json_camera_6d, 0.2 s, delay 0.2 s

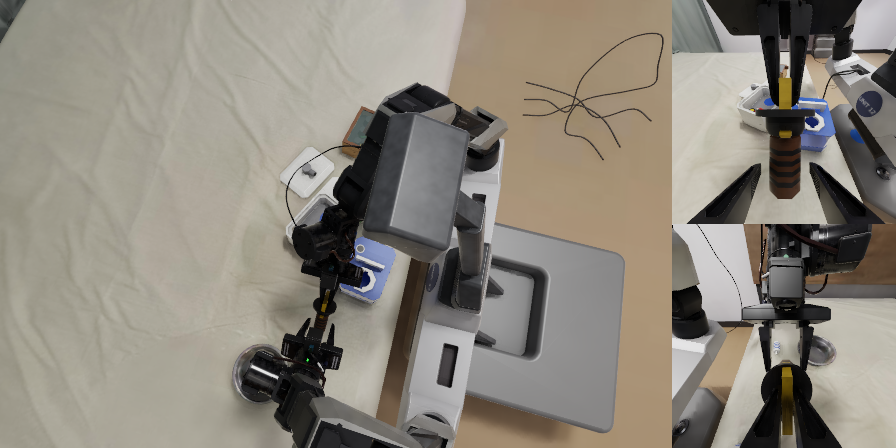R -20 156 804, -18 86 48, -97 -25 7, 8. L -34 218 834, 18 -45 88, 97 24 -8, 46. Camera 1051, 0 -29 -96
{"right": {"position": [-0.020, 0.156, 0.804], "rotation": [-0.177, 0.449, -0.876, -0.967, -0.246, 0.069], "gripper": 0.008}, "left": {"position": [-0.034, 0.218, 0.834], "rotation": [0.174, -0.863, -0.475, 0.968, 0.238, -0.079], "gripper": 0.046}}

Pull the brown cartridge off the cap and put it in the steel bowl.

{"right": {"position": [-0.020, 0.156, 0.804], "rotation": [-0.177, 0.449, -0.876, -0.967, -0.245, 0.070], "gripper": 0.000}, "left": {"position": [-0.033, 0.217, 0.838], "rotation": [0.174, -0.863, -0.475, 0.968, 0.239, -0.080], "gripper": 0.032}}
